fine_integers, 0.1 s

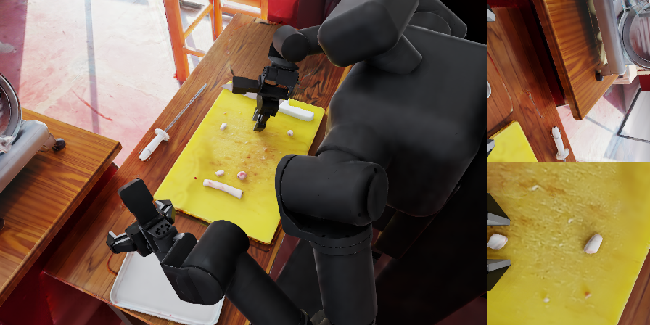R 367 -212 35, 23 16 -96, 58 -82 1, 36. L 364 327 234, 79 -21 -57, -28 -96 -3, 107. Camera -48 545 993, 31 -50 -81, -85 -53 1
36683,-21205,3514,-28915,-9211,-4090,3628,36376,32677,23369,26687,-3992,14011,10660

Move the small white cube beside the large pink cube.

36746,-21171,3015,-28900,-9202,-4107,3626,36376,32677,23369,26687,-3992,14011,10660
